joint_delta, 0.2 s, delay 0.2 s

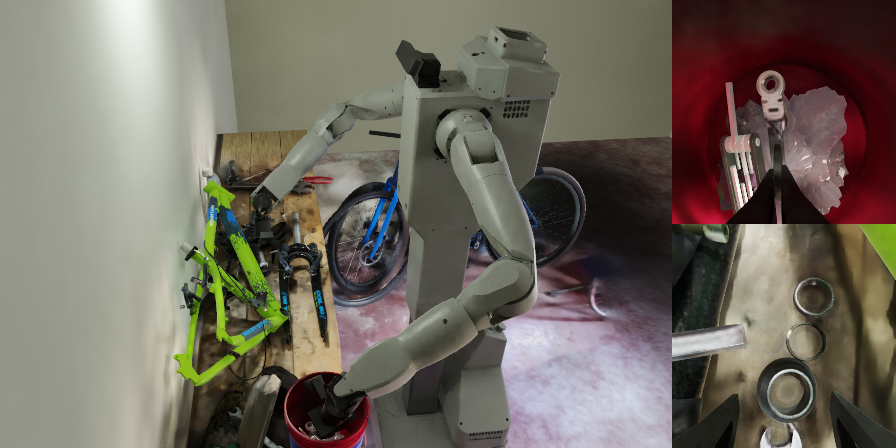R joints -57 -40 89 75 -23 -5 46, 595 -93 42, 1 59 -81, 99 12 9, 56. L joints -5 76 -16 -72 14 2 60, 457 666 94, 19 -27 -94, -89 -45 -5, 5. Camera 534 1576 1332, -9 -82 -56, -99 11 0

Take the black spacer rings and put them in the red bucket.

R503506500490498502500501 L504497500504500496504517
